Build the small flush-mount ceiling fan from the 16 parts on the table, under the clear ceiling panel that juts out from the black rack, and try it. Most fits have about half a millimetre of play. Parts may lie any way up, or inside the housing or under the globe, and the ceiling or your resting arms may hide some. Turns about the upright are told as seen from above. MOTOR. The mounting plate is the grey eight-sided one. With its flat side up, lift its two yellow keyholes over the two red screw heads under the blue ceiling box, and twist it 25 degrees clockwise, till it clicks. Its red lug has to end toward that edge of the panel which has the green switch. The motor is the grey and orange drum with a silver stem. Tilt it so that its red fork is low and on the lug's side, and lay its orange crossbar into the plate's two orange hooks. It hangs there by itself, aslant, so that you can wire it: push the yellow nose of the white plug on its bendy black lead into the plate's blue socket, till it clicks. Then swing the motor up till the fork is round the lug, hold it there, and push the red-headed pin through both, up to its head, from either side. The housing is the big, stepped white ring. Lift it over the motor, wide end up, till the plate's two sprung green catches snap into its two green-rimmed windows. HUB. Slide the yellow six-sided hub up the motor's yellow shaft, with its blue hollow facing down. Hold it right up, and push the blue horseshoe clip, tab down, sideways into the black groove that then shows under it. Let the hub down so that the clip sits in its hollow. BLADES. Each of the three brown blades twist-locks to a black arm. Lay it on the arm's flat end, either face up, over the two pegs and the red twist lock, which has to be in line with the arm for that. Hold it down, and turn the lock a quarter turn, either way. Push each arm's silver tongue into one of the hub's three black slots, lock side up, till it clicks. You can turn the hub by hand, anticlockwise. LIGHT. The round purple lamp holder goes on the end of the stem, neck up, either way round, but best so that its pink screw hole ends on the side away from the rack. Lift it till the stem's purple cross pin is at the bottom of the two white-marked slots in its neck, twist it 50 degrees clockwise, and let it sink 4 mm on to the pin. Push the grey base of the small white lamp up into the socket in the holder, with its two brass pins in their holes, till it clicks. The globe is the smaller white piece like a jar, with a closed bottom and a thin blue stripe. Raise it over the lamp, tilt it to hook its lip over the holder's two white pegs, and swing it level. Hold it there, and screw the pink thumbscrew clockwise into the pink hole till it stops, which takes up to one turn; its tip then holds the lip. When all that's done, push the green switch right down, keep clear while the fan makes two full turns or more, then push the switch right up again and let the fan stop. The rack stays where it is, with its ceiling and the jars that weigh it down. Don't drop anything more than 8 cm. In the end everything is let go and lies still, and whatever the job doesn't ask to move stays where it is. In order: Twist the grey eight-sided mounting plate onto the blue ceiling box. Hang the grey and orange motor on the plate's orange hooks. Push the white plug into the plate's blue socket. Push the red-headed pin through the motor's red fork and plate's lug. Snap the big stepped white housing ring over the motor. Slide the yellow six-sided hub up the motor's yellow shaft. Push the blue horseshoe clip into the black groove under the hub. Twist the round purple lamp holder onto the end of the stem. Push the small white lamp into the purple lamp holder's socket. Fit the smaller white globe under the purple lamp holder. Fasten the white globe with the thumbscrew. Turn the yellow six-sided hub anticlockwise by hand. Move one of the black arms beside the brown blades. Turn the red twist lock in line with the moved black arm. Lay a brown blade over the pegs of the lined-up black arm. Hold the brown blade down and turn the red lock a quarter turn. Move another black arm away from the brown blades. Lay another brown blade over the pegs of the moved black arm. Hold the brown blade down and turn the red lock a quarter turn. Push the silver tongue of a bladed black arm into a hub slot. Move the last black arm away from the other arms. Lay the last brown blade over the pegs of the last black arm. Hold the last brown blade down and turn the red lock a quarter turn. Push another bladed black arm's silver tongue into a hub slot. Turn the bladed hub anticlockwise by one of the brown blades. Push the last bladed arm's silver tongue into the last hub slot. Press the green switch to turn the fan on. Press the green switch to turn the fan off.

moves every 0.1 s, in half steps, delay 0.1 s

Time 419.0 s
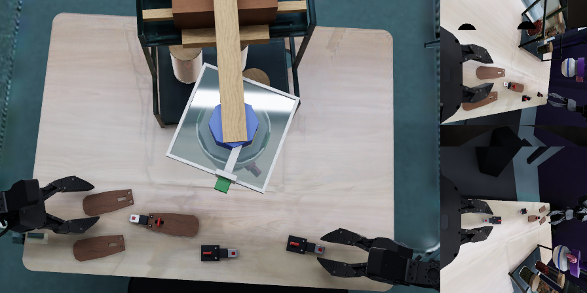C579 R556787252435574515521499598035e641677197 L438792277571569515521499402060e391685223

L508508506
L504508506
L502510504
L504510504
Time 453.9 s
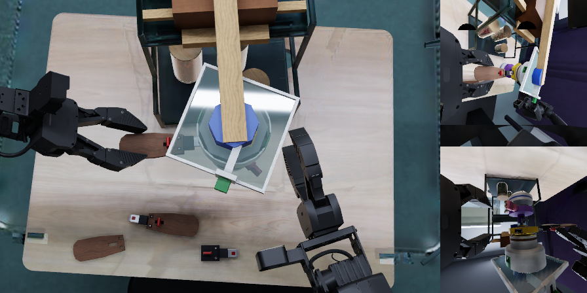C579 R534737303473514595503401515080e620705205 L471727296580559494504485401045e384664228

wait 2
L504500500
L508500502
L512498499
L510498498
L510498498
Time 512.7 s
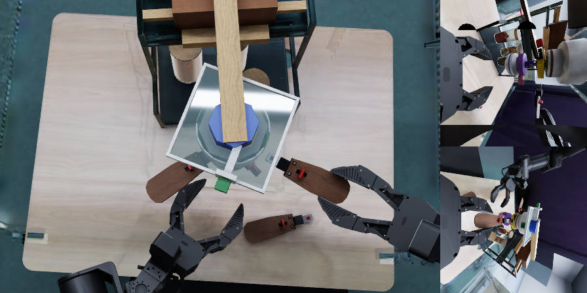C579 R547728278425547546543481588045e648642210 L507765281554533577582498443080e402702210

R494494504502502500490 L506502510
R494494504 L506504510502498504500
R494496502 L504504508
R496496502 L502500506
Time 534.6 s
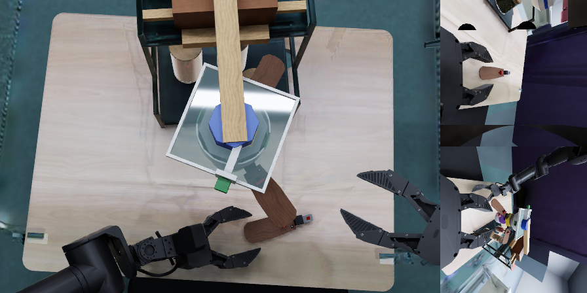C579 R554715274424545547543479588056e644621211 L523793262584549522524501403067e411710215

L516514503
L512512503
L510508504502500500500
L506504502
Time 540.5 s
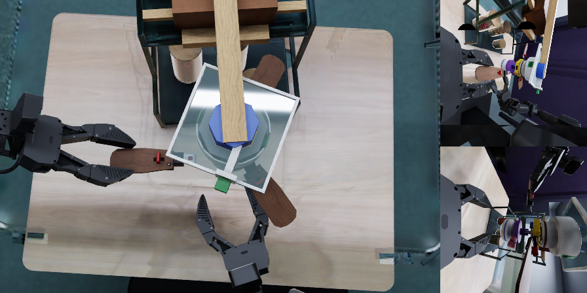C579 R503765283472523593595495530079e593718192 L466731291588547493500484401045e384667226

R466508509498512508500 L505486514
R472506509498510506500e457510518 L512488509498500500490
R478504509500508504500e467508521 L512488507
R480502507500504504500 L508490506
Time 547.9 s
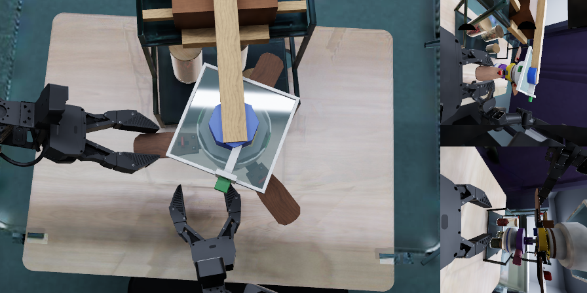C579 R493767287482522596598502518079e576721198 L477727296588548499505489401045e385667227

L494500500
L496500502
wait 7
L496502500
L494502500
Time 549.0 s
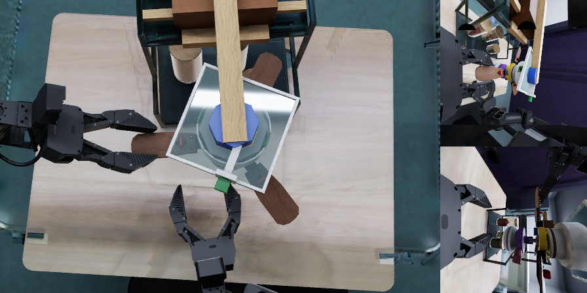C579 R493767287482522596598502518079e576721198 L476727296588548499505489401045e385667227

L496502500
hold
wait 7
R528498493494500500500 L500500500500500500505
R558496487490498500500 L502500500
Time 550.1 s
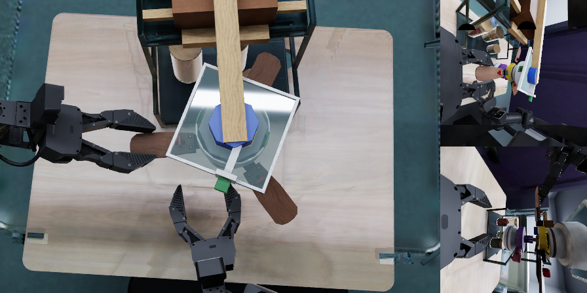C579 R494767287482523596598503518079e578721198 L476727296588548500505489401045e385667227

R575498485488496499500
R577496485486494499500 L502500500500500500514
R575494485486494499500 L502500500500500500507
R575494487488496497500 L504500498500500500505
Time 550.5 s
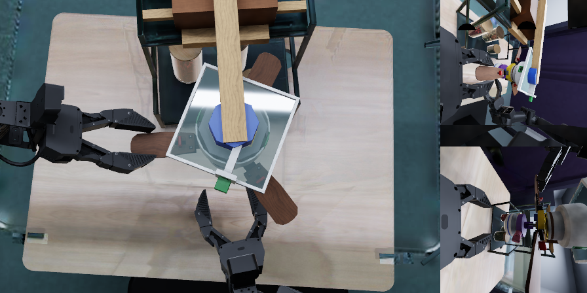C579 R507766284479532593598504520079e594718195 L476727296588548500506489401050e384667227

R573494487488496497500 L494490498
R573494487488494497500 L484480497
R575496487488494497500 L478476499
R575496487486496497500 L472470499
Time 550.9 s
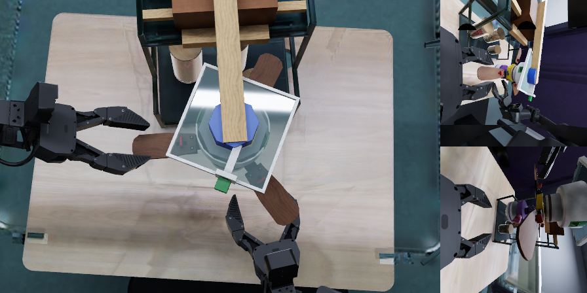C579 R521765281477541588597504523079e610711194 L473725296587548500506489401053e384664226

R575494487486496497500 L466466499
R573492487488496497500 L462464502
R575496487490496494500 L460466500
R575496487490494494500 L456466500
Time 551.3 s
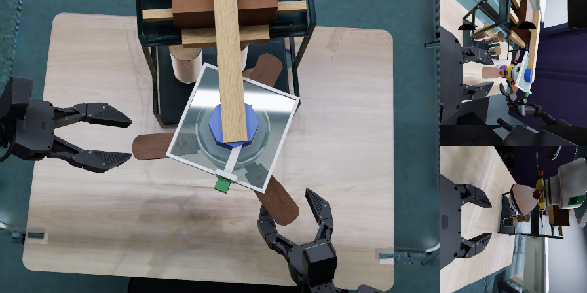C579 R536765278476549583597505526079e624701195 L466719296588548500506489401053e382657225

R576496489488496495500 L454466500
R576494491488496495500 L489472484504494496460
R574494491488494495500 L523476469506488490460
R576494491490496494500 L542482450503490488460
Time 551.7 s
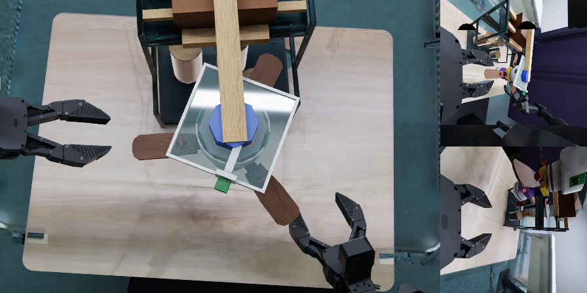C579 R550764276474558578596504528079e636687197 L460712296588546505510492401035e382648222

R574494491490496492500 L548482448503490488475
R572496489488494493500 L556480445505488486488
R572494493490494492500 L562480443505486486500
R548496496494498494500 L542488458502492490500
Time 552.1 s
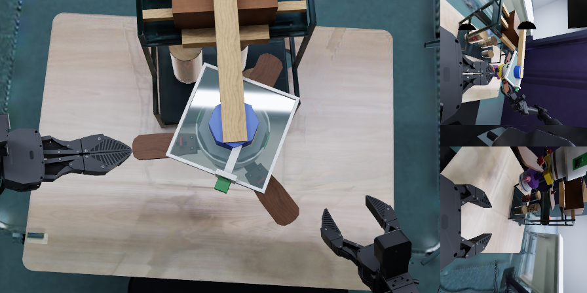C579 R564763274474565572595503531079e644672200 L469708288591539516519496402000e382637219

R548496494494498496500 L542484460502492490500
R558496491490496496500 L550478460506486490500
R576496493488494491500 L562474445505484486500
R548494496494496494500 L542482462502490490500
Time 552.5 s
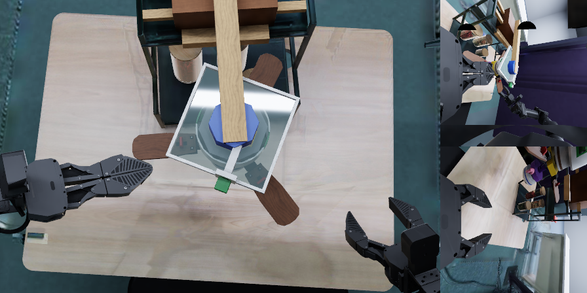C579 R575763272475570567594503533079e647660203 L478705280591532527528499404000e383633217

R548494498494496494500 L542482464502492490500
R560498493490496494500 L553476466506486490500
R572496495490496490500 L562472455503486488500
R552496498494496492500 L545478466500492490500
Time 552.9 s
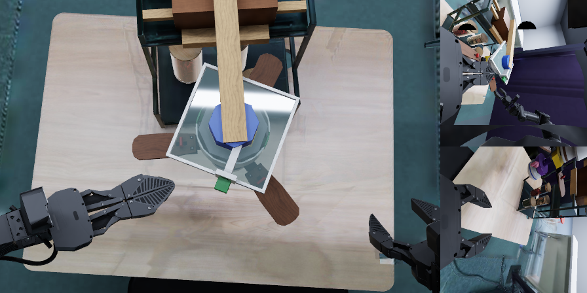C579 R586762271476575561593501536079e648648206 L487702274589526536537501407000e383633216

R524498499 L539482474500494492500
R508500500 L535484480502492494500
L537482478502492492500
L529486481500494494500
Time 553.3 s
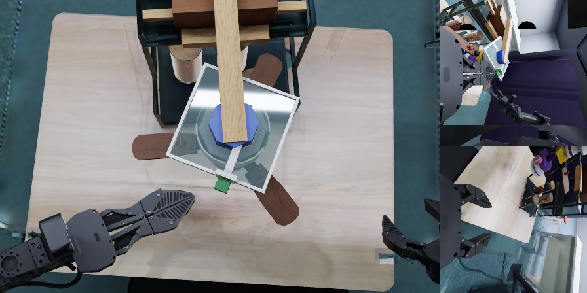C579 R590762271476577560593500537079e648643208 L494699270588522543543501410000e382635216

L525488483500496494500
L519490487
L518492489500498496500
L516492491
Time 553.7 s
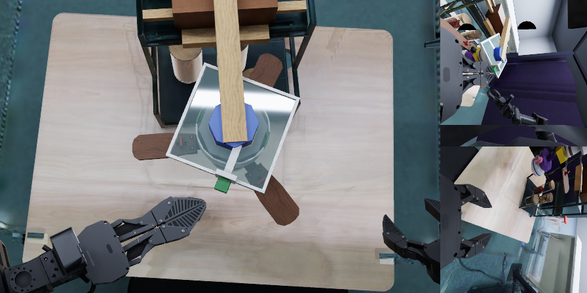C579 R590762271477577560593500537079e648643208 L498698267587519546546501411000e382637216

L514492491500498496500
L514492491
L514492491500498496500
L512490493
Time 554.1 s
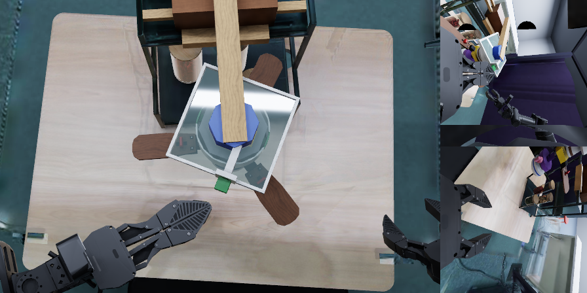C579 R590762271477577560593500537079e648643208 L500697266586518547548501412000e382639217

L508494494
L506496496
L506496498
L504496498
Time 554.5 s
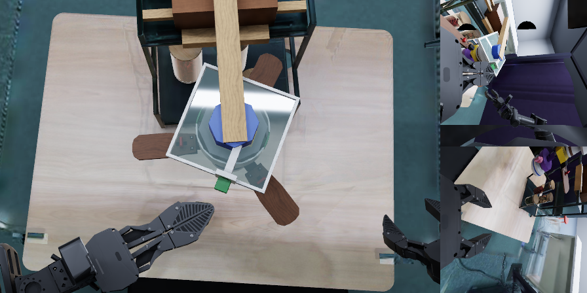C579 R590762271477577560593500537079e648643208 L500697266586518548548501412000e381639217

L504494498
L504494498
L504494498
L504494498
L504494498
L502496498
L502496500
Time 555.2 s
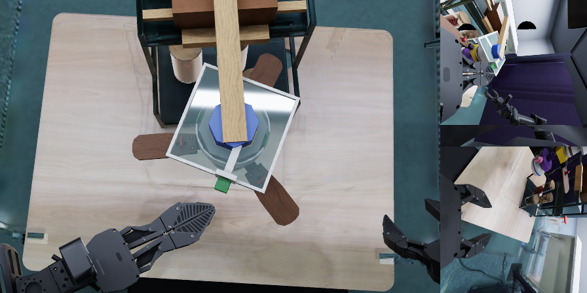C579 R590762271477577560593500537079e648643208 L501696266586517547548501412000e381640217

hold
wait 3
L507494514
L509488526
L511484528
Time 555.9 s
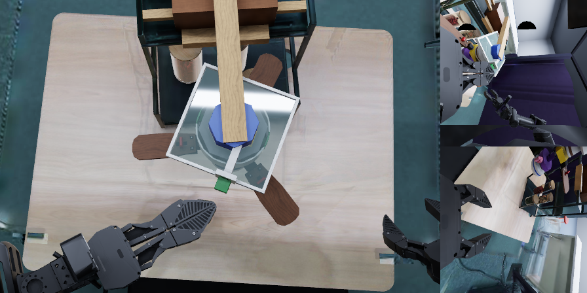C579 R590762271477577560593500537079e648643208 L501696267586518547548500412000e381640217

L509488520
L507492516
L507496514
L505498514
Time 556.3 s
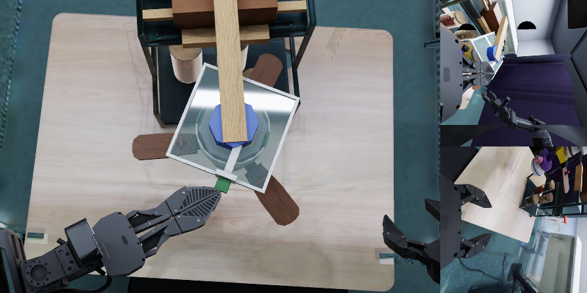C579 R590762271477577560593500537079e648643208 L503694271586517547548500412000e381641217

L505500512
L503500514
L503500514
L501500512
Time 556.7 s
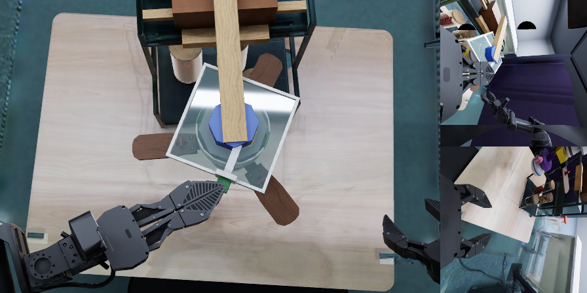C579 R590762271477577560593500537079e648643208 L504693273587517547548500412000e381643218

L500502510
L500502506
L498502504
hold
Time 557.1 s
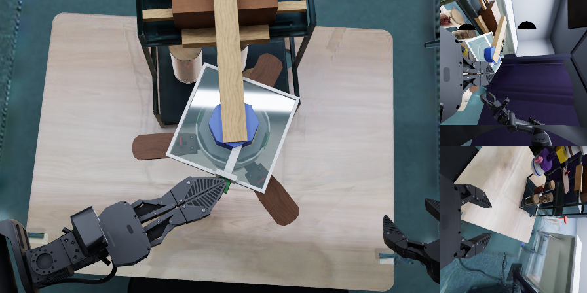C579 R590762271477577560593500537079e648643208 L505693275587517547548500412000e381644218

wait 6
L500504500
L500508500
L500510500
L500512498
L500512498
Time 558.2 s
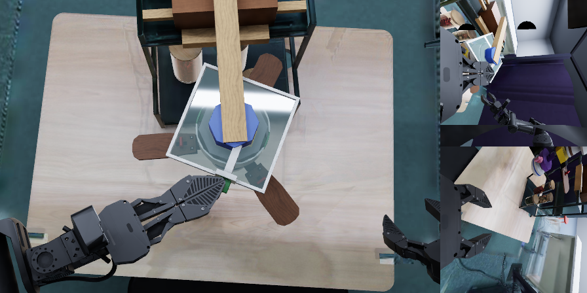C579 R590762271477577560593500537079e648643208 L504695275586517547548501412000e381645218

L500512498
L500514498
L500518498
L498520498
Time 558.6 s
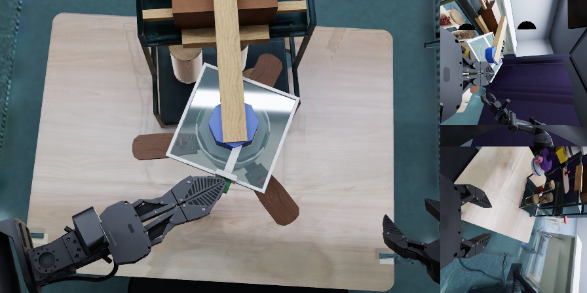C579 R590762271477577559593500537079e648643208 L505695275587516547548501412000e381647219

L498522498
L498522498
L498522498
L496524498
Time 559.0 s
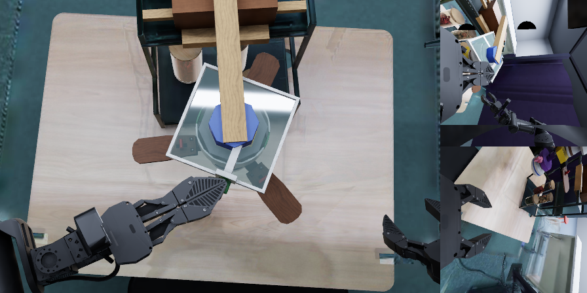C579 R590762271477577559593500537079e648643208 L505697275587515547548501412000e381649219

L496524498
L500500500500500500500
hold
hold
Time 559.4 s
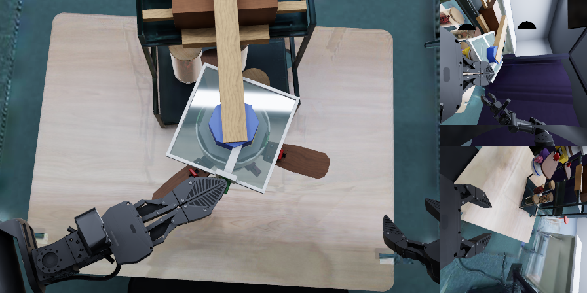C579 R590762271477577559593500537079e648643208 L505697275587515547548501412000e381650219

hold
hold
hold
L493496482498500502500
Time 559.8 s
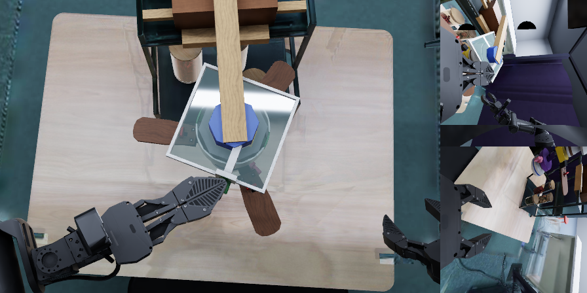C579 R590762271477577559593500537079e648643208 L505697275587515547548501412000e381649219

L484492465494500504500
L484502459
L488516464
L493530480
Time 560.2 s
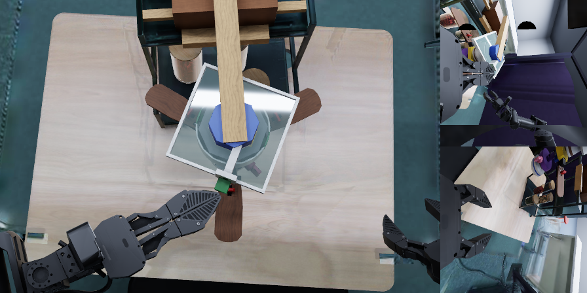C579 R590762271477577559593500537079e648643208 L503697269587517547547501412000e381643218

L496534494
L498528500
L498518500
L500514500
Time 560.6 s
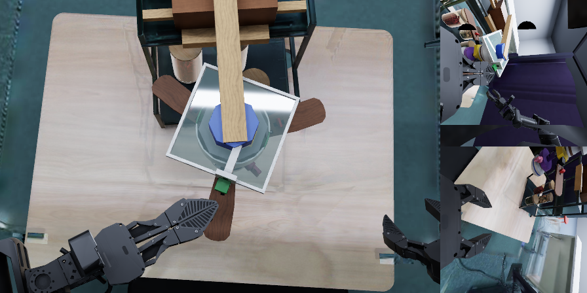C579 R590762271477577559593500537079e648643208 L502703268587518547548500412000e381647218

L500514500
L500514500
L500512500
L500512498
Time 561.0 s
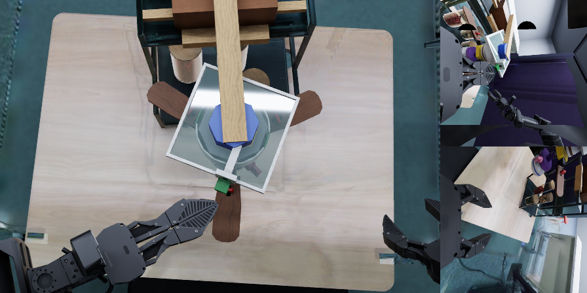C579 R590762271477577559593500537079e648643208 L502705268587518547548500412000e381649218

L500512498
L500512500
L500508500
L500504498
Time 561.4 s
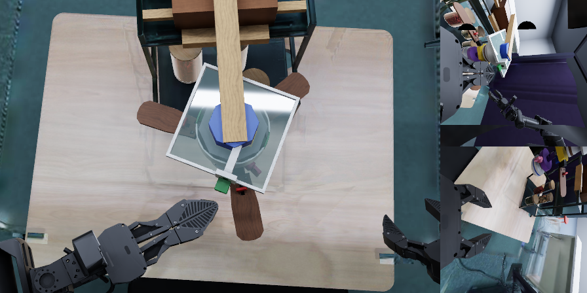C579 R590762271477577559593500537079e648643208 L502707268586518547548500412000e381651218

hold
hold
hold
hold
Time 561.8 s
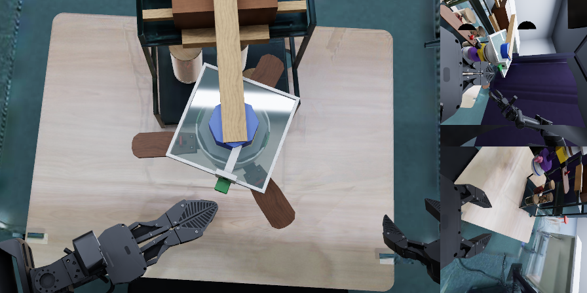C579 R590762271477577559593500537079e648643208 L502707268587518547548500412000e381652219

hold
hold
hold
hold
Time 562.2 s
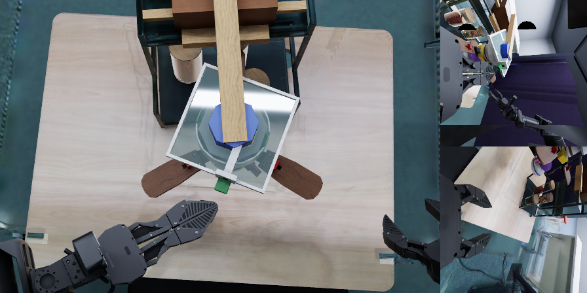C579 R590762271477577559593500537079e648643208 L502707268587518547548500412000e381652219

hold
hold
hold
hold
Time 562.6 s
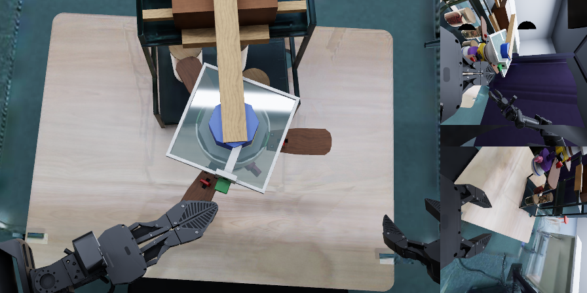C579 R590762271477577559593500537079e648643208 L502707268587518547548500412000e381652219

hold
hold
hold
hold
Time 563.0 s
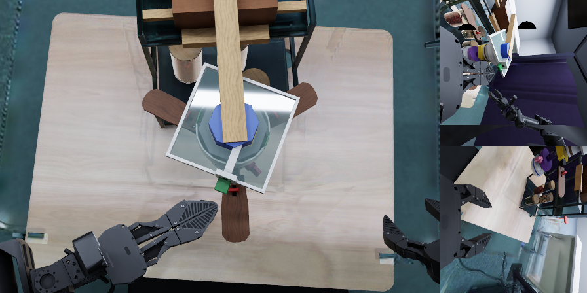C579 R590762271477577559593500537079e648643208 L502707268587518547548500412000e381652219

hold
hold
hold
hold
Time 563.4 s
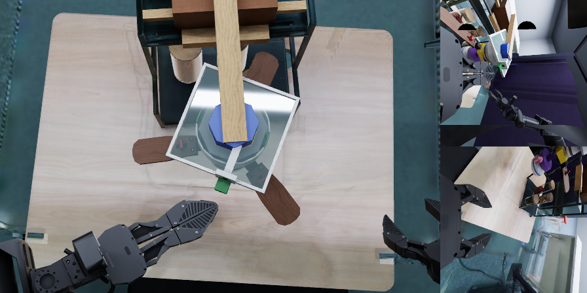C579 R590762271477577559593500537079e648643208 L502707268587518547548500412000e381652219

hold
hold
hold
hold
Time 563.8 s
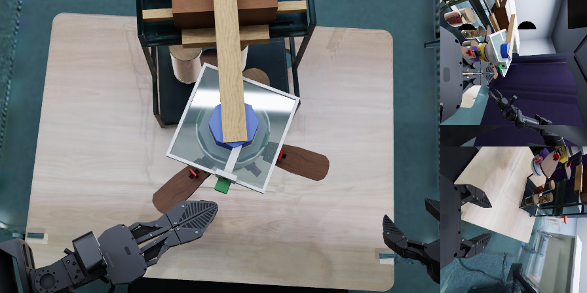C579 R590762271477577559593500537079e648643208 L502707268587518547548500412000e381652219

hold
hold
hold
hold
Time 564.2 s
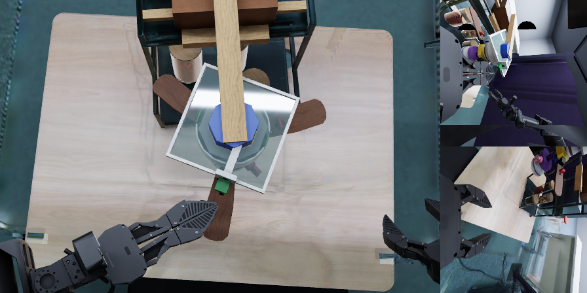C579 R590762271477577559593500537079e648643208 L502707268587518547548500412000e381652219

hold
hold
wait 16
L505502512
L507504522
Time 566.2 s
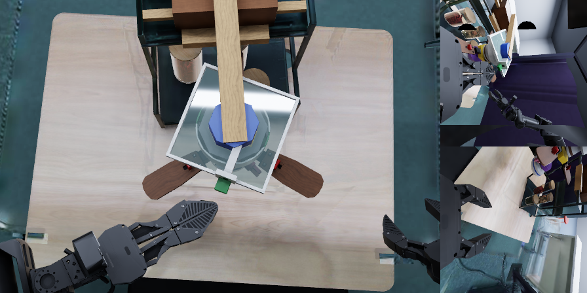C579 R590762271477577559593500537079e648643208 L502708268587518547548499412000e381652219

L507502524
L505500518
L505498514
L505498514
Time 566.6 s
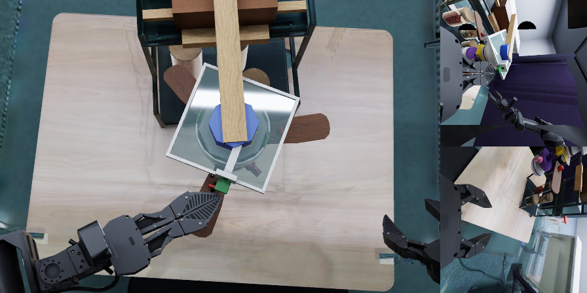C579 R590762271477577559593500537079e648643208 L503708271587518547548499412000e381655219

L505498514
L505500512
L505500512
L505498512
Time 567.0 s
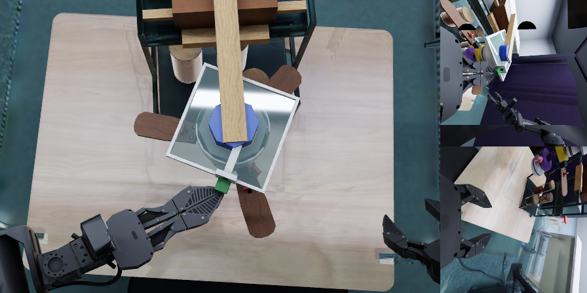C579 R590762271477577559593500537079e648643208 L504708273587518547548499412000e381656220

L502498510
L500498506
hold
hold
